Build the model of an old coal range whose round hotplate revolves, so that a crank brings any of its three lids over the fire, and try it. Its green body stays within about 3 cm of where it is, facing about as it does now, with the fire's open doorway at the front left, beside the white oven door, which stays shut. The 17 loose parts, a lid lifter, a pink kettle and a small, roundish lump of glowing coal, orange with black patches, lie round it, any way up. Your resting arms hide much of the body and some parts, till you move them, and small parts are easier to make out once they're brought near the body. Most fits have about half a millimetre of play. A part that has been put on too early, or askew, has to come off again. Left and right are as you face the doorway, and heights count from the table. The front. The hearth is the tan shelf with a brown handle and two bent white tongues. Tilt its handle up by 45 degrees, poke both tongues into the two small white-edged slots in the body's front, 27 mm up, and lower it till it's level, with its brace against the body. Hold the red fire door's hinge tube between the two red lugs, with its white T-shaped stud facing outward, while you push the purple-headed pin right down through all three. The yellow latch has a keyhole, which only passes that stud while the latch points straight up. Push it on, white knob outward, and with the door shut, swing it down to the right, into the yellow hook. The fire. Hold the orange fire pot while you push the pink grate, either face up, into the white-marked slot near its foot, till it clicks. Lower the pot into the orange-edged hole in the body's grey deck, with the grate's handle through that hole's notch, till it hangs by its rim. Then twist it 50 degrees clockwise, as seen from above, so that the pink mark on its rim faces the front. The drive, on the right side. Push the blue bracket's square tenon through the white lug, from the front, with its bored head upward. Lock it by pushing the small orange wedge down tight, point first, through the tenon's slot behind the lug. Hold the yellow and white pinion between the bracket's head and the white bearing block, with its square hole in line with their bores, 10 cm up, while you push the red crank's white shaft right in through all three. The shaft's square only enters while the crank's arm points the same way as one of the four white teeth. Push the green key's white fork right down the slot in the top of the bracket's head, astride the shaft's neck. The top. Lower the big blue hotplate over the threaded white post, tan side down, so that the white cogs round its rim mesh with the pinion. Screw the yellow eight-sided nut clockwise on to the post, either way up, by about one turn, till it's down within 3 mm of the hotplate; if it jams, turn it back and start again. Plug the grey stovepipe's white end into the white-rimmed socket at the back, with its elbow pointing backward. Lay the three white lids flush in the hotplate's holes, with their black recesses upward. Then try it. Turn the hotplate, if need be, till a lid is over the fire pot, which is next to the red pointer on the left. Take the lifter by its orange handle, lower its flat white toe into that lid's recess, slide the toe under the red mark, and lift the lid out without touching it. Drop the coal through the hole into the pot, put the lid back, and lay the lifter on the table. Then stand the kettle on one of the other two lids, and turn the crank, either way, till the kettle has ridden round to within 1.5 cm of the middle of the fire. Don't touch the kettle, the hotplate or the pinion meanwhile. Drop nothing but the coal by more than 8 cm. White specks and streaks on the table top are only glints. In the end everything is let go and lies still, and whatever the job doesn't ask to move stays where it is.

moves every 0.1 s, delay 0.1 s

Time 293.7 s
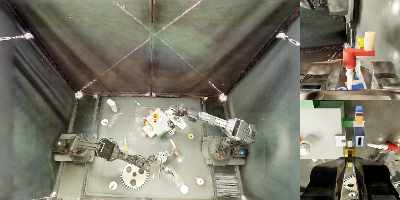C563 R531769336481596482434501575007 L544792310584514552516401500022

L519476524503483485490
L512476518501489489490
L506478512500494492490
L504478507500498494490
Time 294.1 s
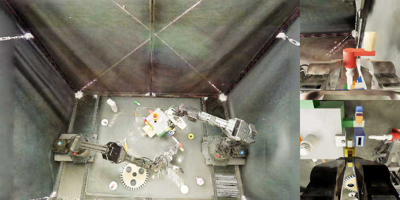C563 R531769336481596482434501575007 L549791315576503565505400498022

L503479504500499496490
L503479504500499495490
L503479504500499495490
L502480504500499496490
